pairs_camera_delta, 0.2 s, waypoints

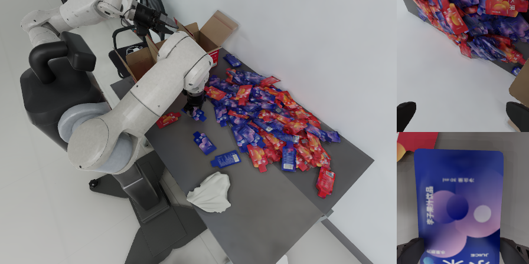R -10 -96 997, -1 55 84, 64 -64 42, 64. L -109 -445 848, 87 23 43, -39 -19 90, 82. Camera 837, 0 -55 -83

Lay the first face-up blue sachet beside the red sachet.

R: position x=-22 y=+18 z=-14 rotation rx=-0.4 ry=-10.5 rz=-16.4 grip=-41 | L: position x=+0 y=+0 z=+0 rotation rx=+0.0 ry=+0.0 rz=+0.1 grip=+1
